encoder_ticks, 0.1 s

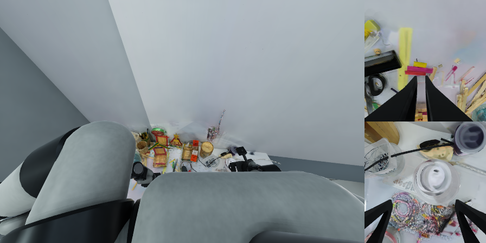R joints 51 37 23 -147 19 63 -13, 304 -278 145, 44 8 -89, 17 -98 0, 89. L joints -7 67 -60 -108 -93 -26 -38, 233 235 53, 1 0 -100, -4 100 0, 11. Torso joints 411. Base. Camera 65 59 788, 69 0 -72, 0 -100 0
2631,2472,2311,380,2262,2760,1902,89,1968,2814,1363,824,990,1755,1619,11,411,0,0,2048

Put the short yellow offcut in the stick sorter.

2631,2472,2311,380,2262,2760,1902,89,1967,2785,1361,861,908,1704,1659,11,411,0,0,2048
